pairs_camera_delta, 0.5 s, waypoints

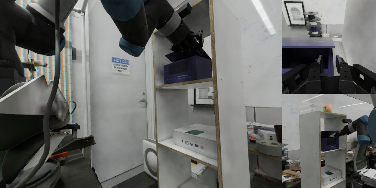R 224 -170 490, 76 39 52, 58 -4 -81, 28. Camera -56, -4 -100 3

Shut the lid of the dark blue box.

position x=-34 y=-72 z=-11 rotation rx=-1.1 ry=+0.1 rz=+1.0 grip=+1
